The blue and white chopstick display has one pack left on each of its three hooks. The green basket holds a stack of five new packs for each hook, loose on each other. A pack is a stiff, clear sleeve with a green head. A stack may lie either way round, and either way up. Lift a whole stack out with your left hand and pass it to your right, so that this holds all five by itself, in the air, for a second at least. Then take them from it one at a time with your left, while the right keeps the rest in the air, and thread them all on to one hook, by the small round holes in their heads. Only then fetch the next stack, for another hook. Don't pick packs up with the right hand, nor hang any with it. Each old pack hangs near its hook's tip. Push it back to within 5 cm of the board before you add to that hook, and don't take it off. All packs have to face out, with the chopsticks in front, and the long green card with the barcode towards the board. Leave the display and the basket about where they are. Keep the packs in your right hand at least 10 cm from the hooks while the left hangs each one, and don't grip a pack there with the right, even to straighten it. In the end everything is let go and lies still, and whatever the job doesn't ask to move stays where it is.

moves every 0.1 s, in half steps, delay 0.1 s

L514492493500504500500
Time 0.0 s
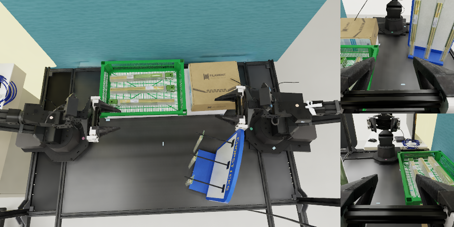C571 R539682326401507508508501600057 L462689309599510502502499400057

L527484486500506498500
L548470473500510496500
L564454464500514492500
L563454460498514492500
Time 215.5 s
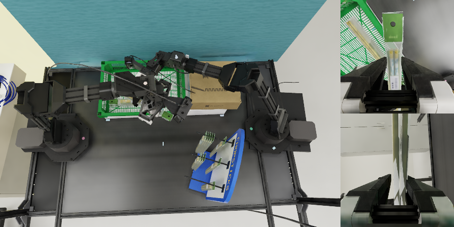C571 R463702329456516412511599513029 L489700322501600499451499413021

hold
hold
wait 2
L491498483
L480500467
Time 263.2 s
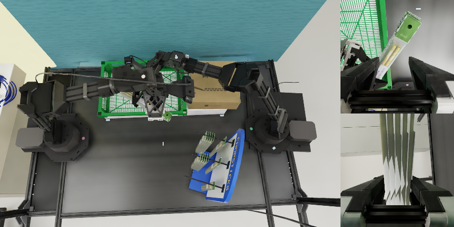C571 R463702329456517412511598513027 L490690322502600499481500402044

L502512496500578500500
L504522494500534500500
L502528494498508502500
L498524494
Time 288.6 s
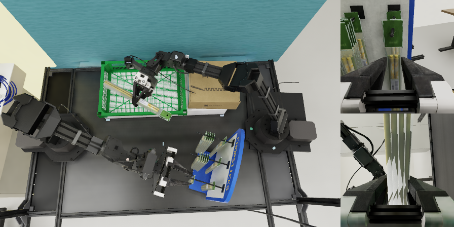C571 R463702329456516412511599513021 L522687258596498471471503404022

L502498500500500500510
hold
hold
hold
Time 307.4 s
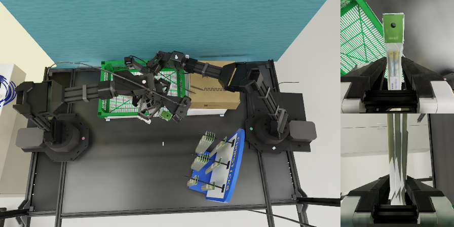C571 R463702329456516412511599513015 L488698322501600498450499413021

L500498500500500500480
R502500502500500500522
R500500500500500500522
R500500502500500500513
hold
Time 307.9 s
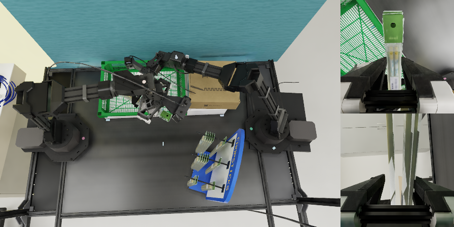C571 R463702329456516412511599513036 L488698322501600498450499413021

hold
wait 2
L493500482
L484500465
L472502440500500496490
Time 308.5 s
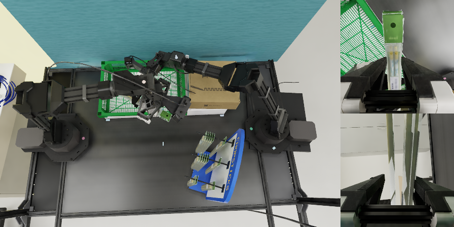C571 R463702329456516412511599513036 L487698321501600498451499413021

L467504422498502494490
L474502434
R500500500500500500495 L494504442493500484490
R500498502500500500495 L510502440490496469490
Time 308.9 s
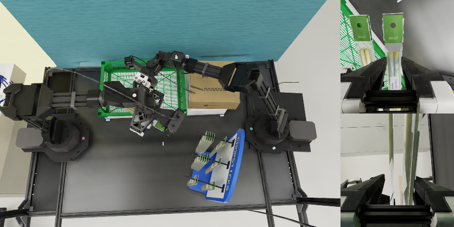C571 R463702329456516412511599513034 L483699309506600497449500414021

R500500500500500500494 L518496439486494461490
R500500500500500500494 L522496437484496459490
R500502500500500500494 L522496439482496459490
R500500500500500500494 L523492443482496459490
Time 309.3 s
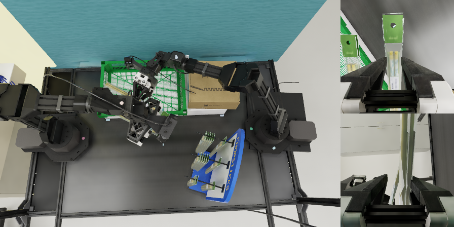C571 R463702329456516411511599513025 L488697300531595489453506412021

R500502498500500500494 L523490445480496459490
R498502500500500500494 L521490445480496459490
R500500500500500500494 L521492445480494461490
R500502502500500500494 L519492447480494461490
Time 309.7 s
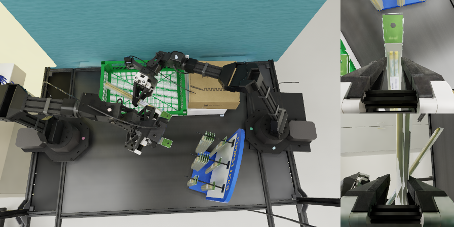C571 R463702329456516411511599513017 L492695291554582481457508410021

R500502502500500500494 L521494447480496461490
R500502500500500500495 L521494447480496459490
R500502500500500500495 L521494447480494461490
R500500500500500500495 L521496447480494461490
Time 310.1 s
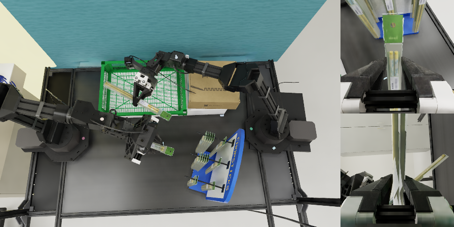C571 R463702329456516411511599513009 L497692282573563475461508408021

R498502498500500500495 L521494449482496461490
R500502500500500500495 L521492449482496459490
R500502500500500500495 L519490453480496459490
R500502502500500500507 L517494453482496461490
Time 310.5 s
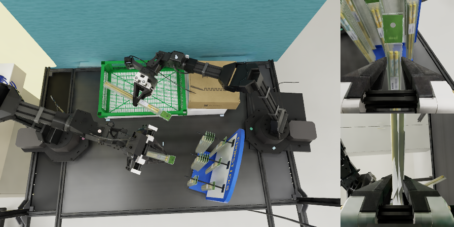C571 R463702329456516411511599513008 L501687274587539471466508406021

L515498457482496461490
L513500457482496461490
L513500459482498461490
L510500461482498463490
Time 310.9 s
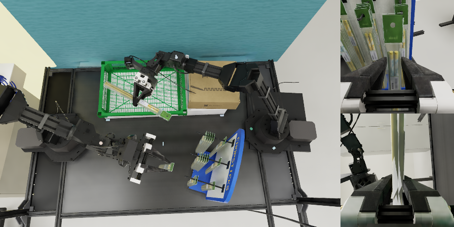C571 R463702329456516411511599513009 L503683266595512470470505405021

L518510471489498475490
L523520481495500488490
L525522491
L525516491
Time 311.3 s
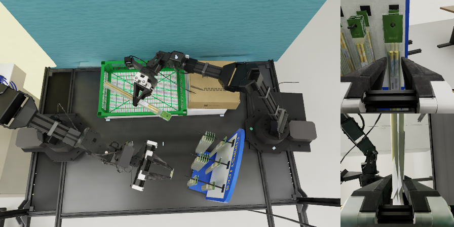C571 R463702329456516411511599513009 L506684262595500470470503405021

L524510495
L524510499498498498490
L526512502
L524508499498498496490
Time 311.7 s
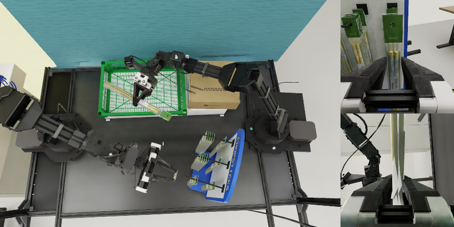C571 R463702329456516411511599513009 L509685261595499470470503405021

L520508501
L512504501
L510504503
L508504502
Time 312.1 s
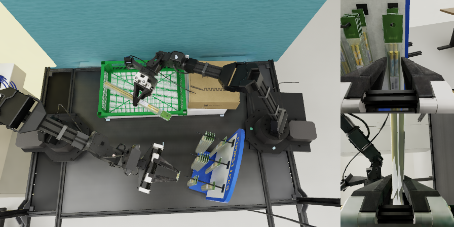C571 R463702329456516411511599513009 L510686261595498470470503405021

L508504502
L508502502
L506504502
hold
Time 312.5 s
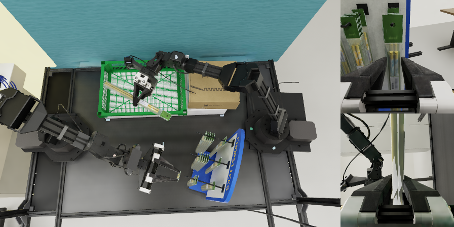C571 R463702329457516411511599513009 L511686261596498471471503404021

hold
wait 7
L504500498
L510496499
L512496499
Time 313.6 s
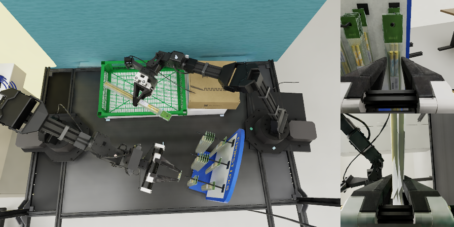C571 R463702329457516411511599513009 L512686261596498471471503404021

L512502497
L514506497
L512504497
L512504497
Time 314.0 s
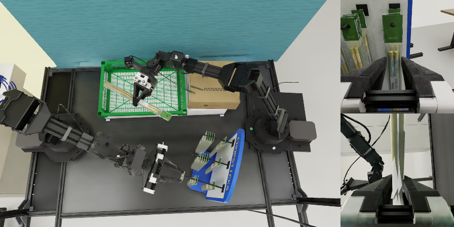C571 R463702329457516411511599513009 L514687261596498471471503404021

L514504499
L510504497
L506502500
hold
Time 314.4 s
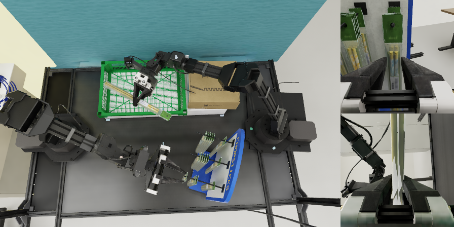C571 R463702329457516411511599513009 L516688260596498471471503404021

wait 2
L508502498
L512506497
L518502493
L525502491
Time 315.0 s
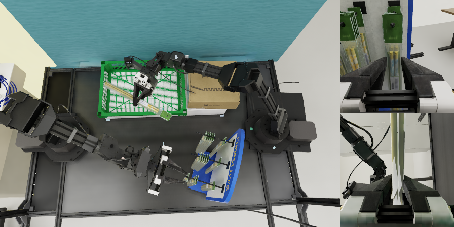C571 R463702329457516411511599513009 L518688260596498471471503404021

L527498490
L526500494
L516498495500500500514
L506500500500500500512
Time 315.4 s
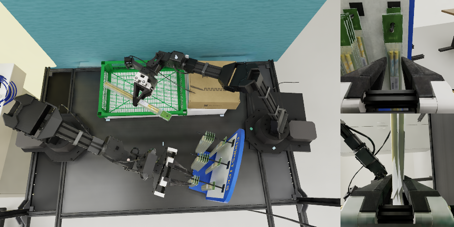C571 R463702329457516411511599513009 L522688258596498471471503404022

L500498500500500500510
hold
hold
hold
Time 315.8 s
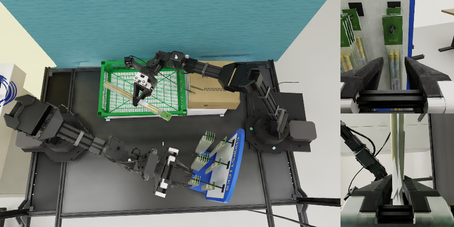C571 R463702329457516411511599513009 L523689258596498471471503404032

L482498505500500500517
L463498512498500500517
L457498521505500510510
L460496530511500519500
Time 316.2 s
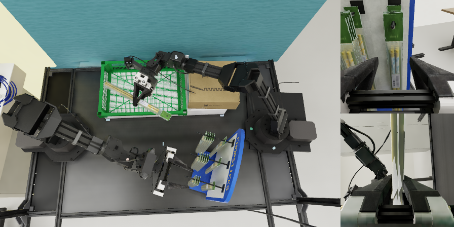C571 R463702329457516411511599513009 L519689260596500471471503404048

L470502538516500529500
L479508547518500535500
L481510551520500539500
L483506551520502539500
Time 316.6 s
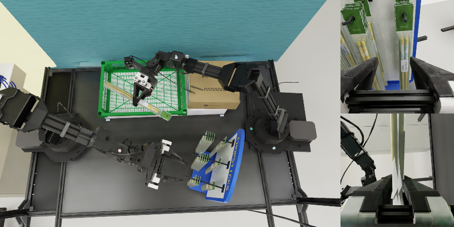C571 R463702329457516411511599513009 L515691267593522472470506405048

L483498551520502537500
L479494549518504537500
L477494553516504539500
L473494552514504539500
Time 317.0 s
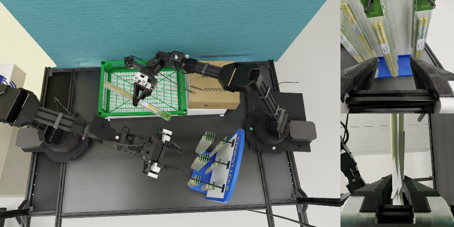C571 R463702329457516411511599513009 L512693276584548475466510406048

L473494554516504537500
L473494556516504537500
L472494560516506537500
L472496560518506539500
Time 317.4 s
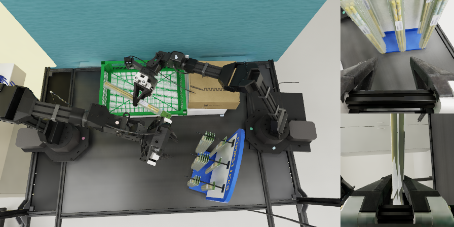C571 R463702329457516411511599513009 L506694287570568478462510408048

L474496563516506539500
L476506563518506541500
L476508565518508541500
L476506565518508541500
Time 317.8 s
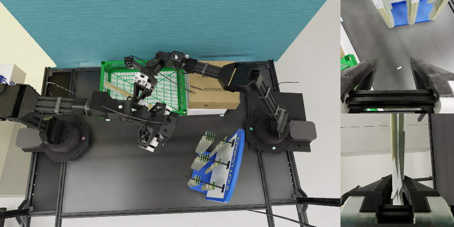C571 R463702329457516411511599513009 L501693298551585484457510410048

L476502567516508541500
L472500566516508541500
L468498564514508541500
L466498564513506543500
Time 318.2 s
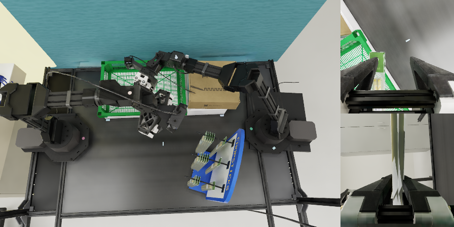C571 R463702329457516411511599513009 L496693310528596491451507413048

L477500541508504529500
L478500535507504524500
L476500533507506524500
L474500532506506526500
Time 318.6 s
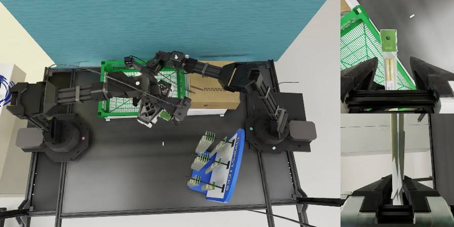C571 R463702329457516411511599513009 L491693318511599496448502414048

L483500521505502516500
L489510511501502510500
L494520502
L496522500
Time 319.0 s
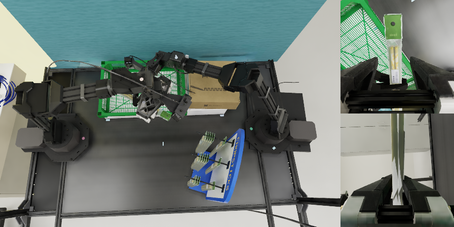C571 R463702329457516411511599513009 L489693321504600498448501415048

L494526500
L492526500500502506500
L492524500
L492526502
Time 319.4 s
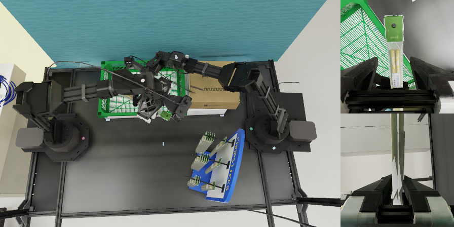C571 R463702329457516411511599513009 L489696322503600498448500415048

L492524500
L494516498500502504491
L492510498500502504491
L492510496500502504494
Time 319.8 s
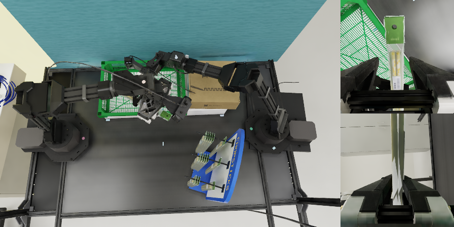C571 R463702329457516411511599513009 L489698322503600499448500415040

L494508496
L494508498
L496506496
L496504498
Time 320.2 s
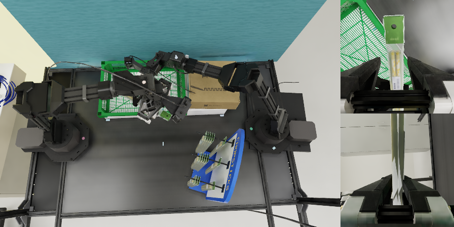C571 R463702329457516411511599513009 L488699322502600498448500415040

hold
hold
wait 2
L500500498500500500461
L498500498500500500461
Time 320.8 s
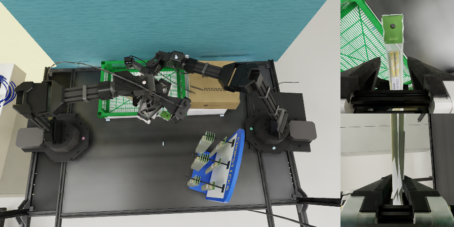C571 R463702329457516411511599513009 L488699322501600498447499415026

L500500500500500500474
L500500500500500500480
L500500500500500500480
L500500500500500500480
R500498498500500500521
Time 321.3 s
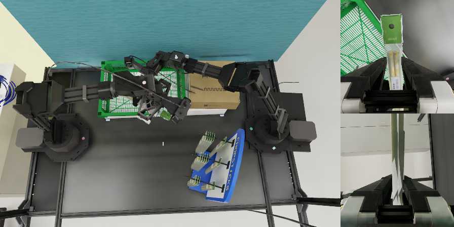C571 R463702329457516411511599513009 L488699322501600498447499415021

R500498500500500500521
R500498500500500500514
hold
hold
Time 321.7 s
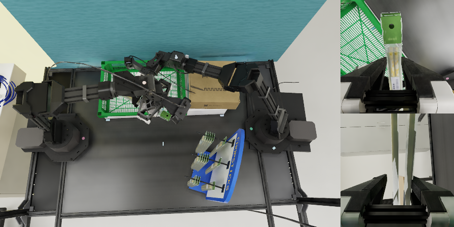C571 R463702329457516411511599513030 L488699322501600498447499415021

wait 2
L491500483
L482500465
L473498442500500496490
L469496424498500494490
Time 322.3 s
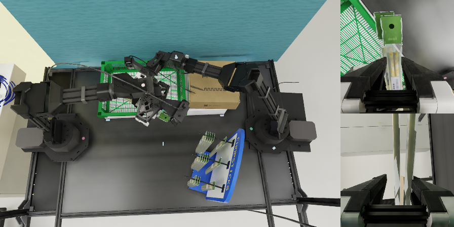C571 R463702329456516411511599513030 L485700318500600498448499415021

L476496438498500494490
R500498500500500500495 L498492442493500480490
R500500500500500500495 L517488445490496467490
R500498500500500500494 L528484442486494459490
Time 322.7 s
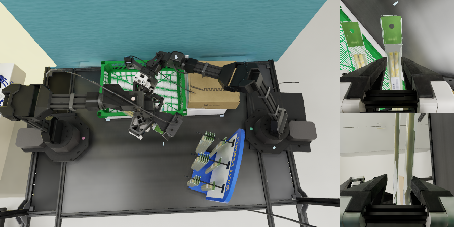C571 R463702329456516411511599513025 L484699307510599495448501415021

R500500500500500500494 L530480438485494457490
R500500500500500500494 L530482440483494457490
R500500500500500500494 L527482446481494457490
R500502500500500500494 L527482448481494457490
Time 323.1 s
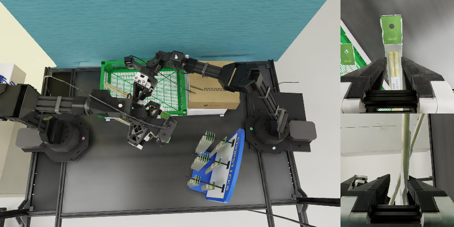C571 R463702329456516411511599513017 L489697297535593486451506413021

R500498500500500500494 L525482447481494457490
R500502500500500500495 L523482449483492457490
R500500498500500500495 L523482449481492457490
R500498500500500500495 L521484451481494457490
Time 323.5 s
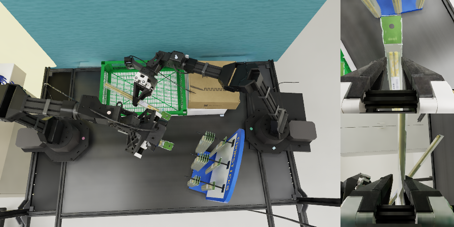C571 R463702329456516412511599513009 L494694288558579479457508410021

R500500500500500500495 L521486451481494457490
R500498500500500500495 L519488451481494457490
R500502498 L519490451481494457490
R500498500 L517488453481496457490
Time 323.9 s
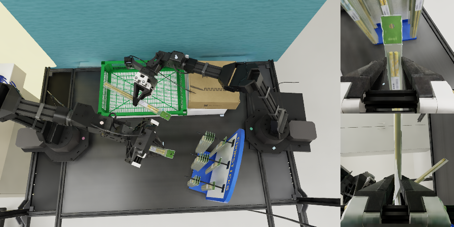C571 R463702329456516412511599513002 L497692280576559474461509408021

L519486455481494457490
R500500500500500500507 L517482455481496457490
L515482455482496459490
L515484459480496459490
